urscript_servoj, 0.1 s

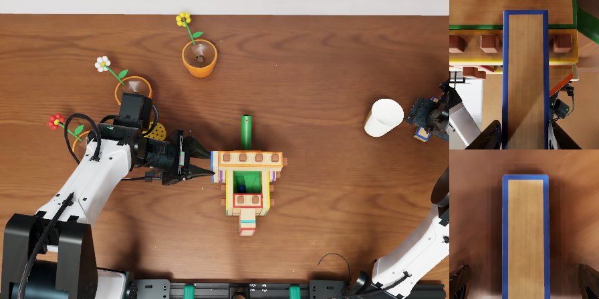R joints -27 122 76 -15 1 1, 427 -492 18, 41 -25 -88, -51 -86 1, 75. L joints -9 90 53 -41 59 -105, 263 65 152, -1 -86 -51, 100 -1 -1, 31. Camera 24 31 901, 34 0 -94, 0 -100 0
servoj([-0.4778, 2.1348, 1.3272, -0.2626, 0.0260, 0.0244]) # right
rq_move(43) # right
servoj([-0.1603, 1.5720, 0.9265, -0.7227, 1.0298, -1.8332]) # left
rq_move(168) # left

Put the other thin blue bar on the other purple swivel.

servoj([-0.4778, 2.1348, 1.3272, -0.2630, 0.0262, 0.0255]) # right
rq_move(155) # right
servoj([-0.1634, 1.5785, 0.9162, -0.7319, 1.0067, -1.8300]) # left
rq_move(255) # left
